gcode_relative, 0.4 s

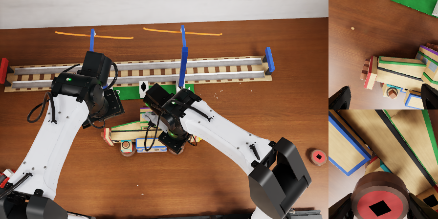R 249 -25 102, -2 -2 -100, 78 -63 0, 51. L 315 182 175, 17 0 -99, 34 -94 5, 70. Camera 29 22 899, 37 -1 -93, -4 -100 0

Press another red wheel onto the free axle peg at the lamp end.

T1 G91 G1 X0.7 Y1.0 Z-1.2 A0.1 B0.1 C-0.6 S9.5
T2 G91 G1 X0.0 Y0.0 Z0.0 A0.0 B0.0 C0.0 S69.9
